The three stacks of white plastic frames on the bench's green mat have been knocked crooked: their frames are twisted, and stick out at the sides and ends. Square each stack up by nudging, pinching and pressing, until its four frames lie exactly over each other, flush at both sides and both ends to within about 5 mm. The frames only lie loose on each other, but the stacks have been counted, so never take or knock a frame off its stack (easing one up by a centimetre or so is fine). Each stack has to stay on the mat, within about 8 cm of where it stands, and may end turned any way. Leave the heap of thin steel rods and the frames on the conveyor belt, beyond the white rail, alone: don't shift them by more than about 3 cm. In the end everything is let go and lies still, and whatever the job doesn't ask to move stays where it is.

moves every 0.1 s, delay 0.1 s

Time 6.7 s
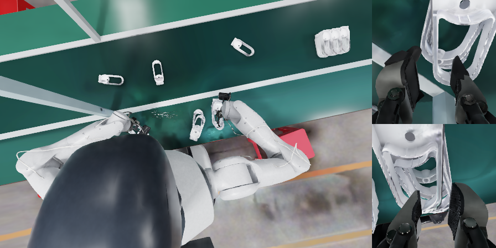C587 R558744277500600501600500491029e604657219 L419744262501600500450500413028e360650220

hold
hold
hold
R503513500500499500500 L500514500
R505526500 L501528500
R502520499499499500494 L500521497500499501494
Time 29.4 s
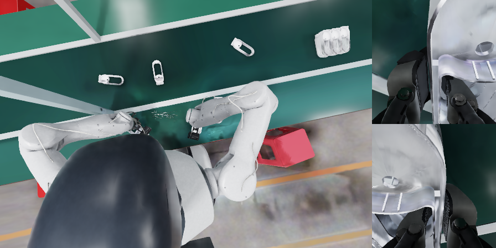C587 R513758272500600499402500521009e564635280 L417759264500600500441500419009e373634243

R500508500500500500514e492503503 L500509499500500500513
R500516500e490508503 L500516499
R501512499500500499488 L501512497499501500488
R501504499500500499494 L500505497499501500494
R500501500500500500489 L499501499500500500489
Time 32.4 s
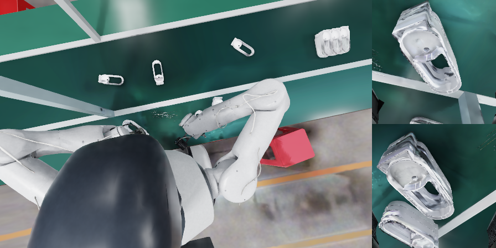C587 R505732257496600496425500566120e569624278 L424733242503600495414500449120e367614238

R495498491499505501500e502508500 L502498491500505500500
R496499492499504501500e503508499 L503499492500504500500
R497499494499504500500 L502499495500504500500e509492507
R498499494499504500500 L502499494500503500500e510490507
R497499495500504501500 L501498495500503500500
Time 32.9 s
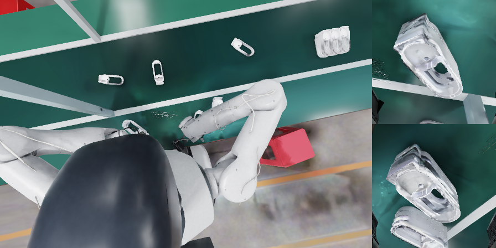C587 R504732254495600495430500572120e568626279 L425733238503600495410500456120e370611240

R498499494500503500500 L502498494500503500500
R498500495500502500500 L502499496500503500500
R498500497
hold
hold
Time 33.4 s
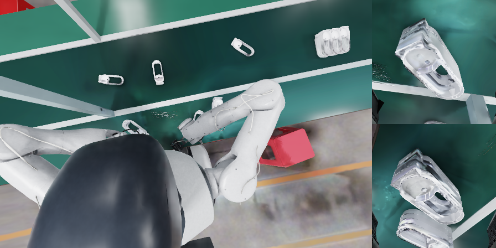C587 R503732252495600496433500574120e568626279 L426732236503600495409500459120e372609241

hold
R502482505 L497482504
R503465510 L493464509
R502457517 L492457515
R502456518 L492456516
R500473513e517490488 L496474511e501471483
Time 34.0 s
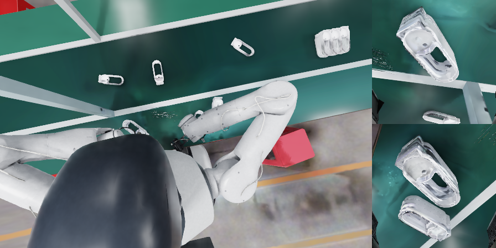C587 R504718255496600494433501574120e573619276 L423719238502600493408499460120e369600235

R498491508e508501495 L499491507e506485496
L498499500
hold
hold
hold
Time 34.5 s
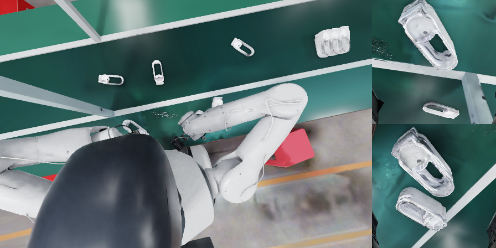C587 R504714257495600496433500574120e577617273 L422715240503600494409500460120e369593231

hold
hold
hold
hold
hold
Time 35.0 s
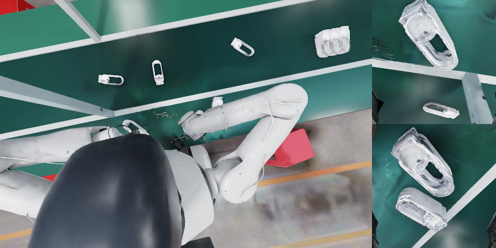C587 R504714257495600496433500574120e577617273 L422715241503600494409500459120e369593231

hold
hold
hold
hold
hold
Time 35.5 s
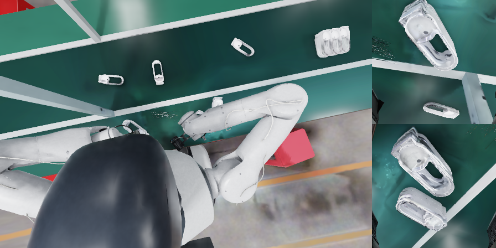C587 R504714257495600496433500574120e577617273 L422715241503600494409500459120e369593231

done
